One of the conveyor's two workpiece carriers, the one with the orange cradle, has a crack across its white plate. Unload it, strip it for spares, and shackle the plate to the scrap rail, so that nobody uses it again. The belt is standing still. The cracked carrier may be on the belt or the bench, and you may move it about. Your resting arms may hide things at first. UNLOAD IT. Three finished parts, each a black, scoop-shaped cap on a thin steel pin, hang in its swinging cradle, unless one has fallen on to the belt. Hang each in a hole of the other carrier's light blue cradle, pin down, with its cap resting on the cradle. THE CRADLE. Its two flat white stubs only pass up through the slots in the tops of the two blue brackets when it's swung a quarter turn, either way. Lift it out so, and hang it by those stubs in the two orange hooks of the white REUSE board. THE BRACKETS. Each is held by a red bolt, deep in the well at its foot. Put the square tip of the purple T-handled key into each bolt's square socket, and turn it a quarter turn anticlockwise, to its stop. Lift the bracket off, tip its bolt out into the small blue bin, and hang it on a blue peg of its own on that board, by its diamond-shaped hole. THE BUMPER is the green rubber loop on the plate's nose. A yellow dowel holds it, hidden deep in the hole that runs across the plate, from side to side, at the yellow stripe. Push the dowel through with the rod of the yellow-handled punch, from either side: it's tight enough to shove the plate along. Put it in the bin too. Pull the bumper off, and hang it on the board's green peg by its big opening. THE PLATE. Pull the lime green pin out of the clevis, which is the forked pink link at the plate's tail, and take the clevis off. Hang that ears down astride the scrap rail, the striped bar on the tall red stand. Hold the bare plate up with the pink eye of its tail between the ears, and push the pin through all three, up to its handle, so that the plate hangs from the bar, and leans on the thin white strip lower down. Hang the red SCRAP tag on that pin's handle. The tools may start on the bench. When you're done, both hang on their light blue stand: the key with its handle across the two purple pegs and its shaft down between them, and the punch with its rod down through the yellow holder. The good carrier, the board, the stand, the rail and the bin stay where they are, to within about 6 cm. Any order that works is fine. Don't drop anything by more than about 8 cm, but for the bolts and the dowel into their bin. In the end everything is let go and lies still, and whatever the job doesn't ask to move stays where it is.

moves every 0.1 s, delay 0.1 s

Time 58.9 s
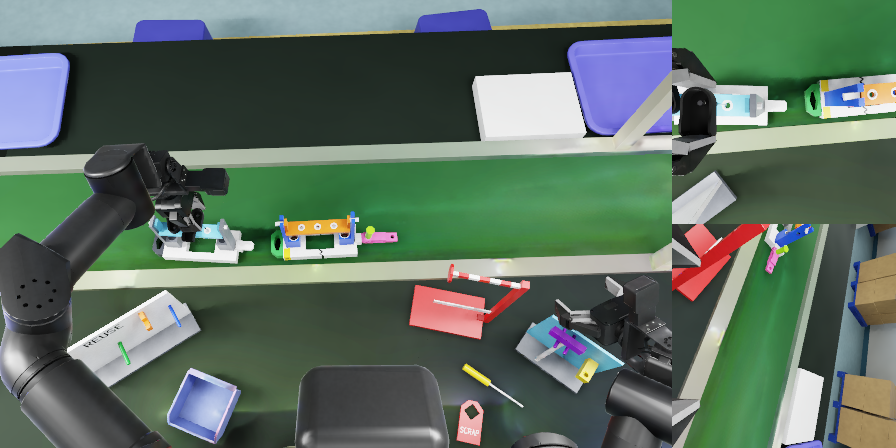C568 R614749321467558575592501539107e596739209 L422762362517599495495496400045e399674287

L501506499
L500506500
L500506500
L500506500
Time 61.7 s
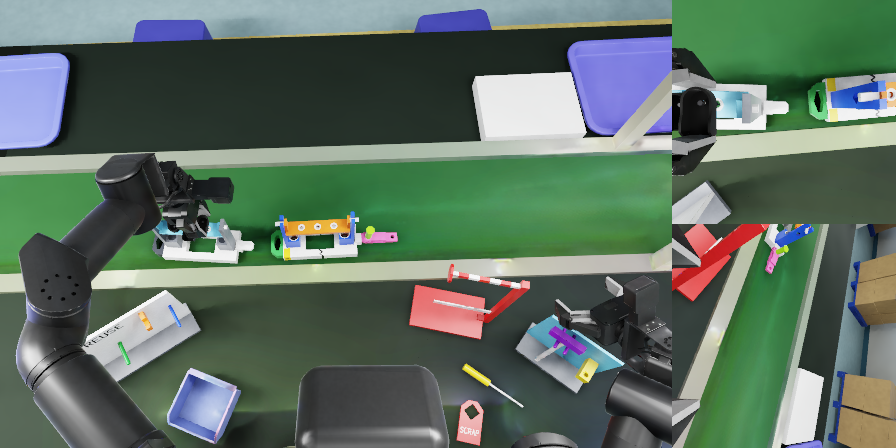C568 R614749321467558575592501539107e596739209 L422773363517598495495496400045e402679290

L500506497
L500500500
hold
hold
hold
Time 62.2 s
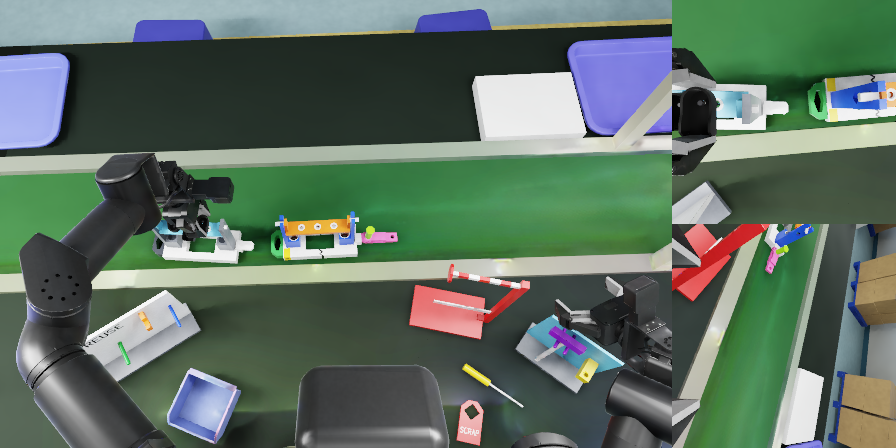C568 R614749321467558575592501539107e596739209 L422773363517598495495496400045e402679290

hold
L500500498
L500500496
L501499495
L500498498
L500500500
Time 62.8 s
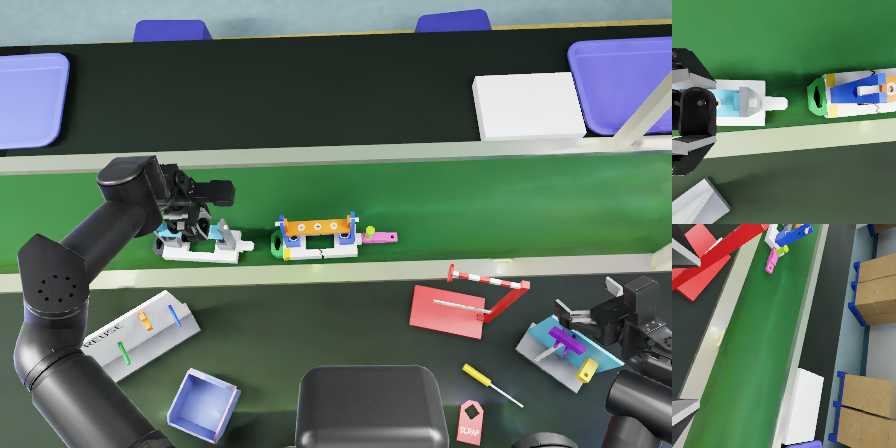C568 R614749321467558575592501539107e596739209 L423773361517598495495495400045e401679289

L499502501
L499504500
L500504501
L500504502
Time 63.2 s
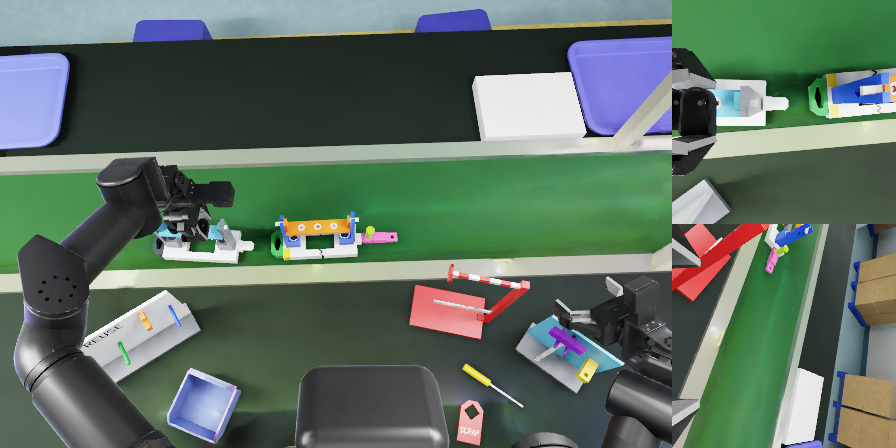C568 R614749321467558575592501539107e596739209 L423774361517598495495496400045e401679289

L500504503
L500502502
hold
hold
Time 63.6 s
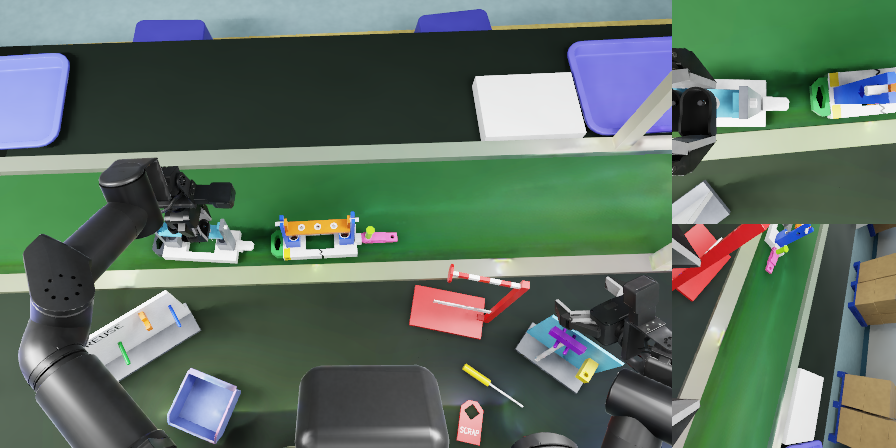C568 R614749321467558575592501539107e596739209 L422776362516599495495495400045e402680290

hold
L500504501
L500508501
L500511499
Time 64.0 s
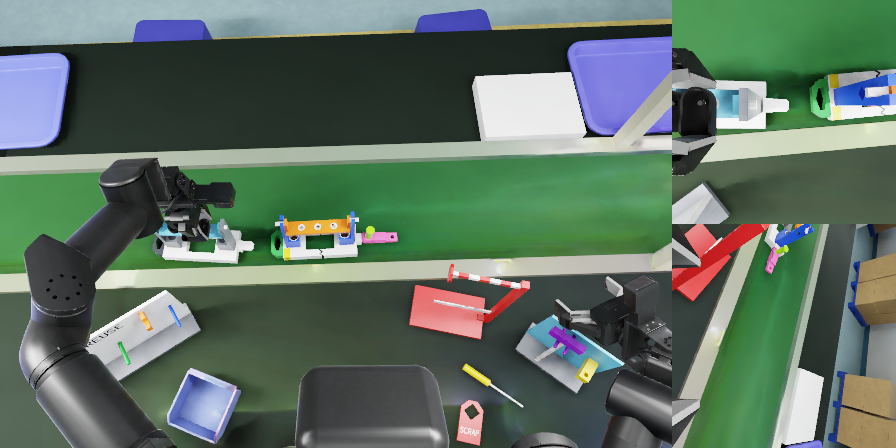C568 R614749321467558575592501539107e596739209 L422777362517599495495496400045e403681290

L500512499
L501509500
L501508498
L500504499
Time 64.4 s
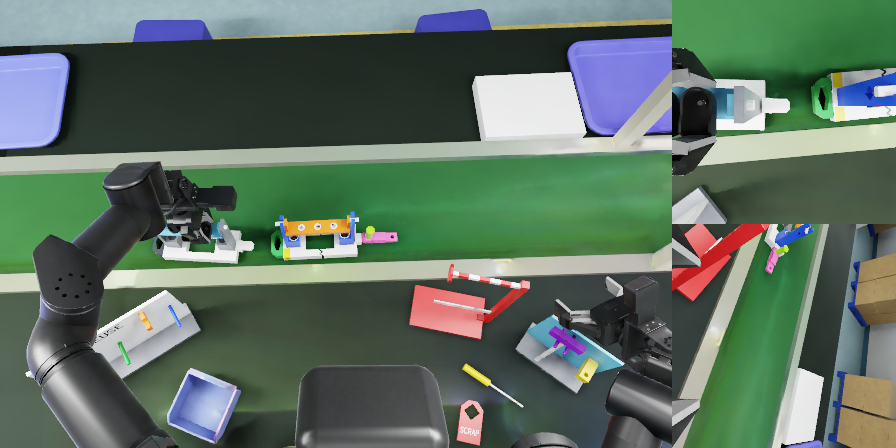C568 R614749321467558575592501539107e596739209 L423781362517599495495496400045e404683291

hold
L500500500501500500514
L500500500501500500510
L501500499500500500507
